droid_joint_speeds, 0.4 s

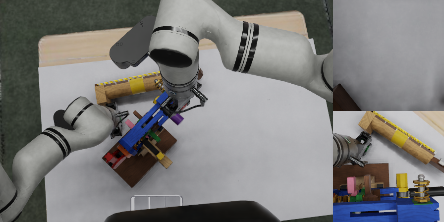R joints 86 99 -133 -68 82 93 33, 300 -34 276, -5 -4 -100, 63 -77 0, 18. L joints -43 -116 139 47 137 49 38, 331 127 18, 15 -7 -99, 99 8 14, 31. Camera 147 14 1018, 19 -2 -98, -11 -99 0

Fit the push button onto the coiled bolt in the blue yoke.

[0.00, 0.00, 0.00, 0.00, 0.00, 0.00, 0.00, 1.00, -0.01, 0.00, 0.01, 0.00, -0.01, 0.00, 0.02, 1.00]
